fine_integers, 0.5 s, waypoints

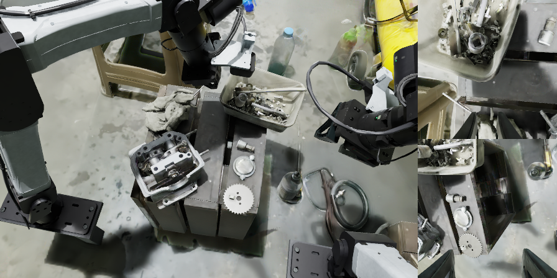R 193 -231 172, 22 37 -90, -18 -89 -41, 55. L 303 9 143, 13 -26 -96, -99 -10 -11, 17. Camera -106 -61 701, 44 9 -90, 19 -98 0
19304,-23058,17239,-27034,3062,-2574,5452,30259,916,14298,22132,-20335,4231,1700

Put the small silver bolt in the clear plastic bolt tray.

19282,-23084,17239,-27053,3065,-2563,5450,28574,7586,18224,23684,-18278,4286,1654
